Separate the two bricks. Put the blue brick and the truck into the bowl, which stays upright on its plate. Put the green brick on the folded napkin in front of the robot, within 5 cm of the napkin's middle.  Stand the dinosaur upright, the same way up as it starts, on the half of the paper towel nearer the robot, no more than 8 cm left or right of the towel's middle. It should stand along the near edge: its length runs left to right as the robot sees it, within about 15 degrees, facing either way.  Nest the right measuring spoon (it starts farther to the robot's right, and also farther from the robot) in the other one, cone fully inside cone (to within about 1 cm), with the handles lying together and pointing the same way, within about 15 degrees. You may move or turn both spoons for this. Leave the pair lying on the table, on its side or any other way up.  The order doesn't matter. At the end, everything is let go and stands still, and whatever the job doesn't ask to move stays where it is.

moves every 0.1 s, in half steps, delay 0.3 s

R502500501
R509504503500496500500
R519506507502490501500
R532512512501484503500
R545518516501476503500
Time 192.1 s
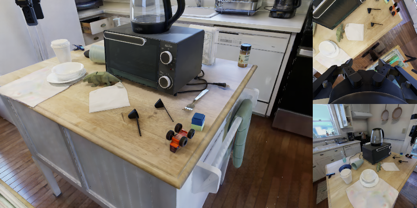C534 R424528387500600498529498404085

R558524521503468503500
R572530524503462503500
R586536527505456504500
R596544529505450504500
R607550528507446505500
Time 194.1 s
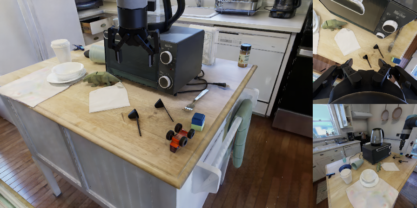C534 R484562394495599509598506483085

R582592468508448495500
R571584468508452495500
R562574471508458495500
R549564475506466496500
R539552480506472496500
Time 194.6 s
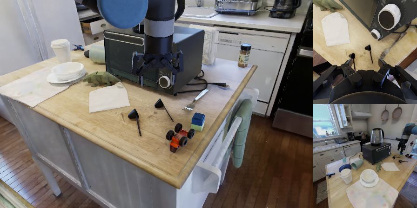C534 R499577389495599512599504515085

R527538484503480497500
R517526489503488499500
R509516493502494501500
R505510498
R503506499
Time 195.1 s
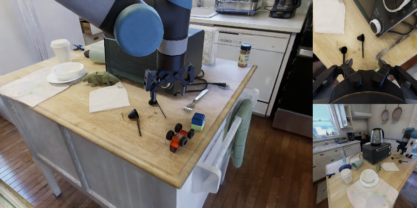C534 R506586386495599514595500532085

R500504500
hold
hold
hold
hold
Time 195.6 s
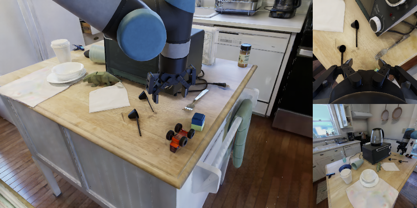C534 R507587385495599515594500534085

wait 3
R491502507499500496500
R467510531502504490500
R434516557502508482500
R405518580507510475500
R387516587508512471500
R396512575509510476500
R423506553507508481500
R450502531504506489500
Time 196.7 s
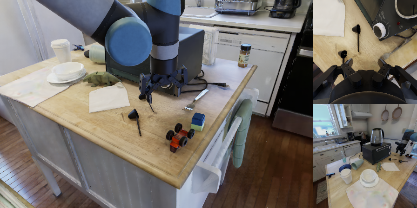C534 R501589391500599516595495531085

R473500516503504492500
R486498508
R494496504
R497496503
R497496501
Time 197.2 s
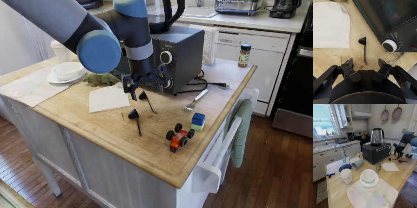C534 R490591398509598519595485527085

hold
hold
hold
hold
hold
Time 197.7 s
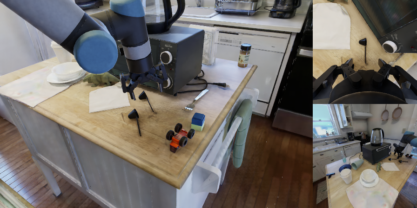C534 R490590399511598519595484527085

hold
R502510501503498503460
R504516501505498504460
R503520503508498503460
R505524504509500503490
R505524504509500503460
R503524503509500503460
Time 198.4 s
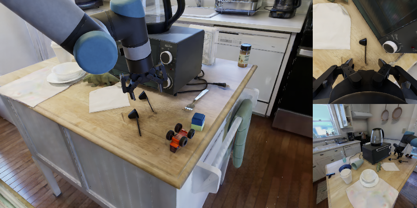C534 R490591399510597520595484527080

R504522501508500503472
R504522501506500502472
R502520501504500501480
R501518503502500501493
R501518503
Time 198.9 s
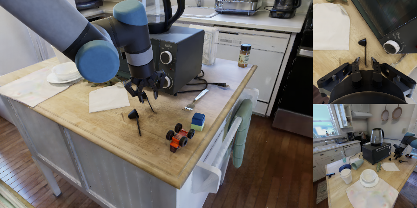C534 R490594399509597524595485527031

R501514503
R501514503
R499512502
R499512502
R499512502
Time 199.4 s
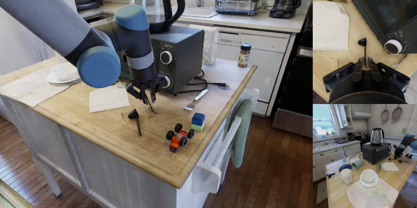C534 R491596400509596526595484527017

R499512502
R499512502
R499512502
R499512502
R499512504
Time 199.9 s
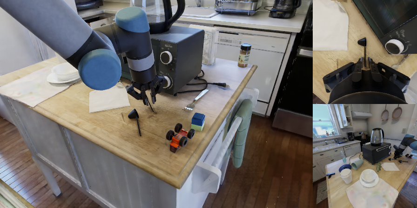C534 R491597400509596526595484527017

R499512504
R499512504
R499512504
R499510504
R499508502
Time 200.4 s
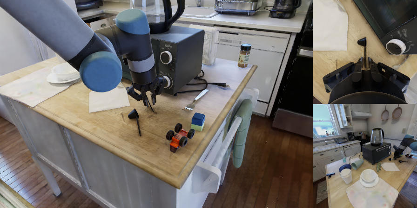C534 R491598400509596526595484527017

R499508502
R499506502501500503483
R499504502502500501483
R500502500502500501483
hold
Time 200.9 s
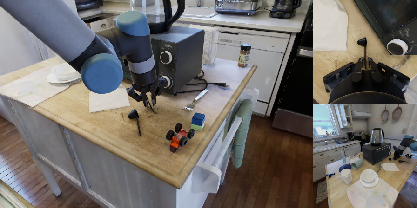C534 R491599400509596526595484527017

R501500498500500500493
hold
hold
hold
hold
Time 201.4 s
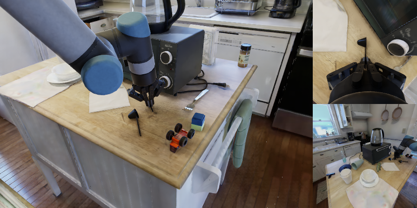C534 R491600401508596526595485527003

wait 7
R502482490499504497497
R501464479496506494497
R503460469495508492497
R503462463493510489497
R504470459494510487497
R505476457494510487497
R506482455496510488497
R506486453496510488497
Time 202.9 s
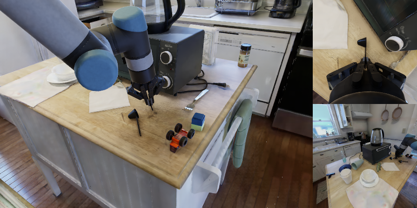C534 R491596397512596524595483524003

R506488453495510490497
R506490453495510490497
R506490453496510488497
R506492453494510487497
R506492453494510487497
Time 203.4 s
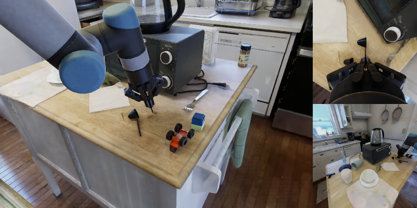C534 R492594390518596520595478520003

R506492455496510488497
R505492463497508490497
R505492468497506490497
R505494470496506492497
R505494470496506492497
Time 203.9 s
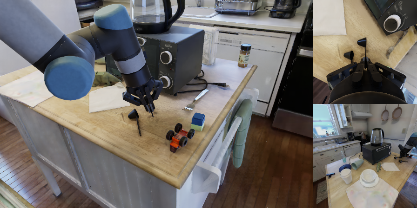C534 R492593383524596516595473516003

R504494478498504495497
R504494478498504493497
R505494481498504493497
R505494481498504493497
R505494481498504495497
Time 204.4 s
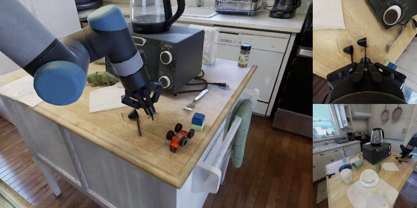C534 R493593379528595514594470514003

R504494484498504495497
R502496484498504495497
R501496485498504495497
R500498487499504496497
R500498487
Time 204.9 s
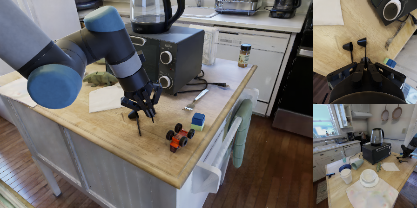C534 R493593376531594512594468512003

R500498489499502496497
R500498489
R499498491499502496497
R499498491
R500496494
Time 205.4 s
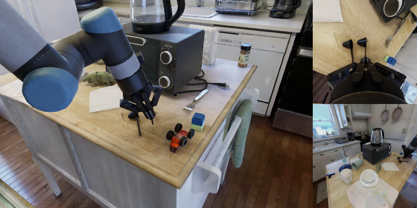C534 R493593374532594511594467511003

R499498496
R499498497
R497500497
R497500497
R497500497
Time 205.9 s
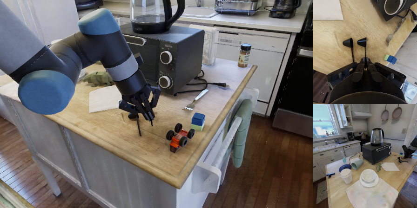C534 R492593372533594510593466510003

R496500499
R496502499
R496502499
hold
hold
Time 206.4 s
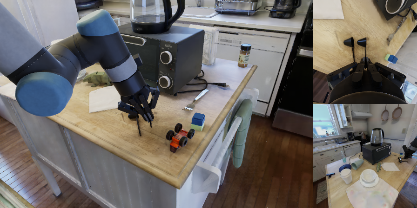C534 R492594372534594510593465510003

hold
hold
hold
R493502502
R485506499
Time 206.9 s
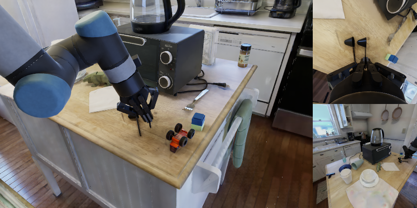C534 R491594371534594510593465510003

R479508499498498499497
R477510498
R477508498
R477508498
R483504500
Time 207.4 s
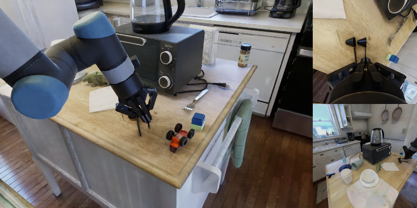C534 R490594371534593510593465510003

R485504501
R485502499
R485502499
R485502499
R487502500
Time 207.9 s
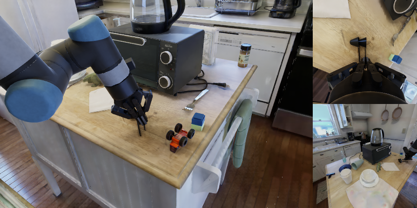C534 R487596371534594510593465511003

R489502500
R489502500
R491500501
R492500499
R492500499
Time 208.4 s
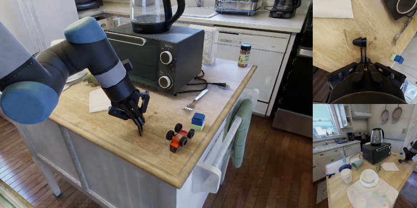C534 R485597371534594510593465511003

R492500499
R492500499
R494500500
R494500500
R494500500
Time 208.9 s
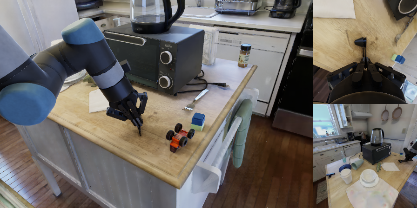C534 R484597371534594510593465511003

R492498499
R492498499
R492498499
R494500500
R496498501
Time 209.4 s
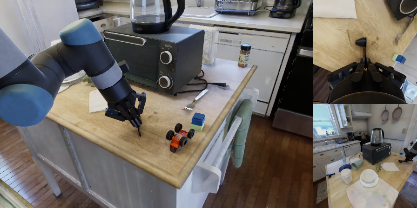C534 R483597370534593510593465511003

hold
hold
hold
R497500501500500500514
R497500501500500500513
R500500500500500500513
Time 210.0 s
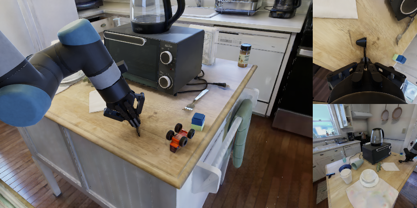C534 R482597370534593510593465511003

R500500500500500500513
R500500500500500500505
hold
hold
hold
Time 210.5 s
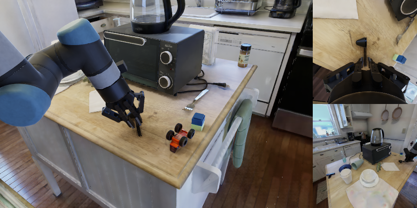C534 R481597370534593510593465511017

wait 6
R494478498
R489458496
R487436495498500512518
R487422495494498523518
R489414496490498535540
R492410497487498540540
R494428498490498533540
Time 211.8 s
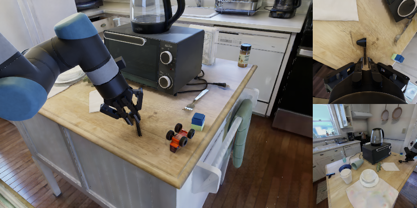C534 R480593370533594510593466511016

R496448499494500523540
R498468499496500511532
R500482500498500506520
R502490501499500502513
R502494501500500500505
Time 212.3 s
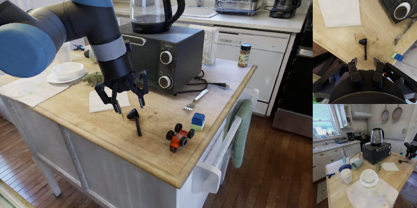C534 R479583370516599505598483513059

R502496501
hold
hold
hold
hold
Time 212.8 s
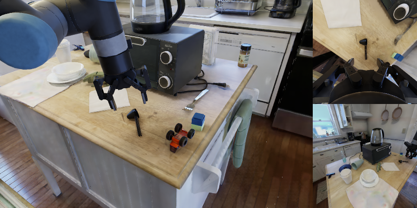C534 R479581370515599504598485513076

hold
R508502496499504502500
R527502491501518504500
R556504480503538510500
R590508465503560514500
R618514451504580518500
R637520439503594522500
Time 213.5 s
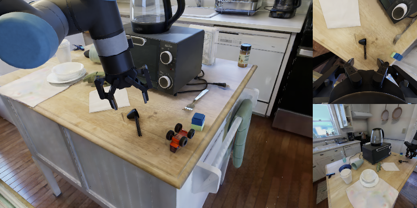C534 R480581370515599504598485511076

R645524429503602522500
R637528427501600522500
R622528429499590519500
R593524443499570515500
R561518461498546510500
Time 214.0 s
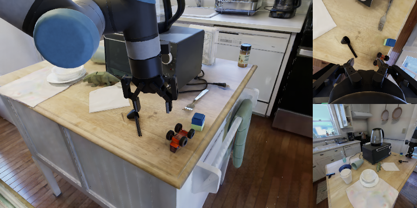C534 R497582363507600502596493471076

R535514474499528508500
R518508485499514504500
R507506492499506504500
R502504494
R499504496
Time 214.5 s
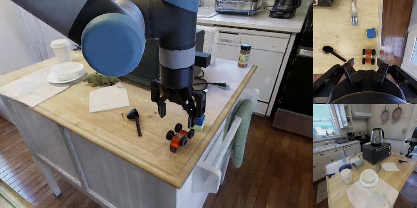C534 R511585356501600500581499441076

R499504496
hold
hold
hold
hold
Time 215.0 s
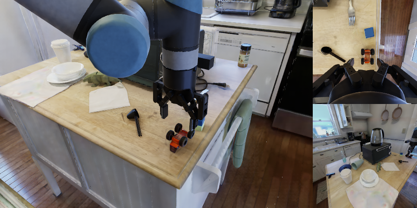C534 R511586355500600500580500440076

hold
R504506499
R509514499
R510514497
R511518498
R510520497
R510522497
R507518498
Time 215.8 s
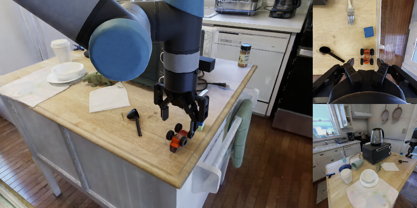C534 R512587354499600500580500440076

R506518500
R504516499
R502518501
R500518500
R500516500
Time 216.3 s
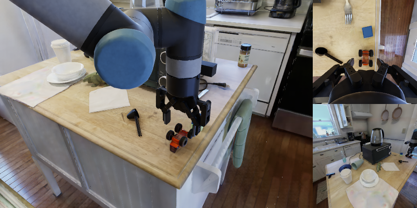C534 R513590354500600500580500440076

R500516500
R498514499
R498514499
R497512501
R497512501
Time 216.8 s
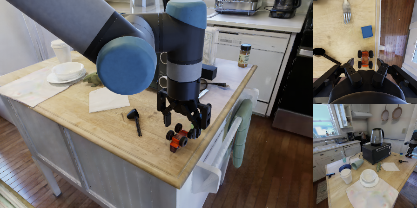C534 R513592354500600500580500440076

R497512501
R497512501
R497510501
R497508501
R497508501
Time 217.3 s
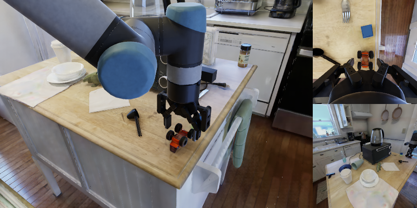C534 R513594354500600500580500440076

R497510501
R497510501
R499510502
R500508500
R500508500
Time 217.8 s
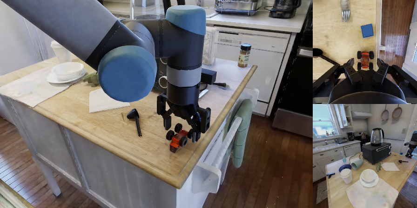C534 R513595354500600500580500440076

R500506500
hold
R499502502500500500460
R499500502500500500460
R499500502500500500460
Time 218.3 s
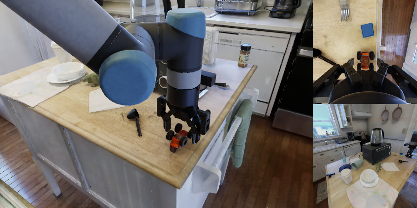C534 R513596354500600500580500440076

hold
R500500500500500500460
R500500500500500500460
R500500500500500500460
R500500500500500500460
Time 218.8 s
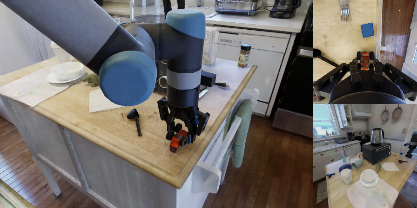C534 R513596354500600500580500440050

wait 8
R492470504500498500490
R484440509500496500490
R452412525500482500490
R424390540500468500490
R395382555501454498490
R374382565501446498490
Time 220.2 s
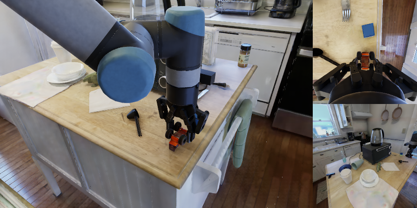C534 R512594354499600500580500440050

R398410552501456498490
R390412556500454500490
R385412558500452500490
R373402567500446500490
R361396571500442500490
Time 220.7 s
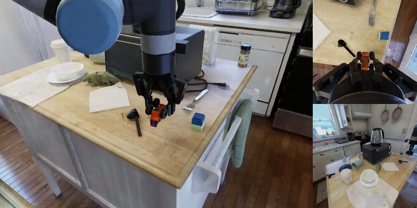C534 R498578362500600500591500458050

R390418556500454500490
R388416557500452500490
R383412557500452500490
R372404564500446500490
R361396571500442500490
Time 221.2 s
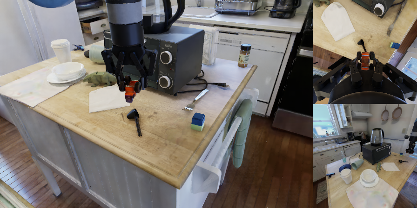C534 R481565371500600500599500483050

R390416556500454500490
R395418553500456500490
R398418552501456498490
R422436540501466498490
R445452529501476498490
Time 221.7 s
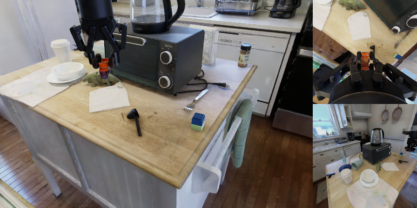C534 R463552381500600500600501510050

R467470516501486498490
R484482509500494500490
R492488504
R497492501
R500492500
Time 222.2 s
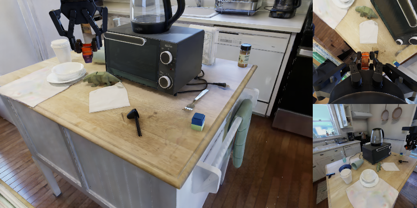C534 R452544386500600500597500525050

R500496500
hold
hold
hold
hold
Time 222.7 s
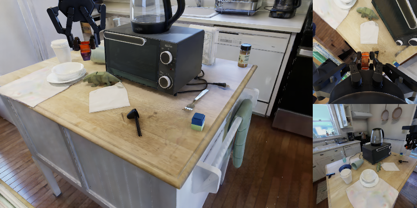C534 R451543386500600500597500526050

R500504513500496500490
R498512546500488500490
R490528598500474500490
R471546660500458500490
R443570720500442500490
R447560687500452500490
R413580720500442500490
R371600742500436500490
